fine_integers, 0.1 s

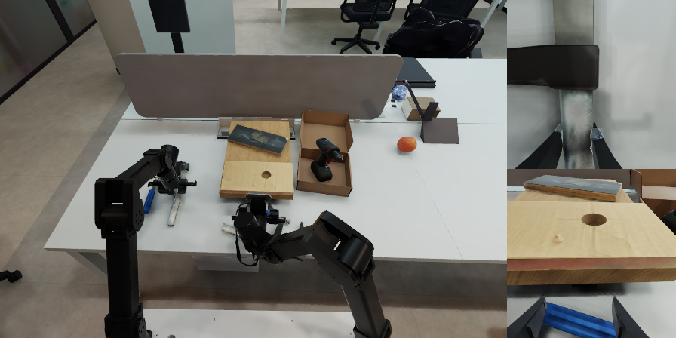R 400 -19 73, 95 -7 -30, -7 -100 1, 57. L 484 301 16, 17 1 -99, 0 -100 -1, 25. Camera -100 -12 826, 66 2 -75, 2 -100 -1
39992,-1902,7290,24895,-787,18243,5654,48371,30091,1605,-31211,-50,-2624,2521

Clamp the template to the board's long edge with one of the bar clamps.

38129,-3124,6710,26354,-1753,15944,5558,46443,31528,1703,-31189,4065,-2616,0
